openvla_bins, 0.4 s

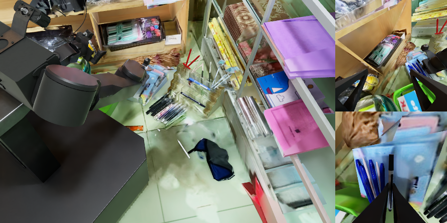R -151 -153 1470, -3 26 96, 87 49 -10, 9. L -329 -310 1312, 54 -38 75, 69 71 -13, 99. Camera 1181, 0 -58 -81

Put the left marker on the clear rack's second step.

119 117 122 128 138 117 9 128 128 128 128 128 128 252
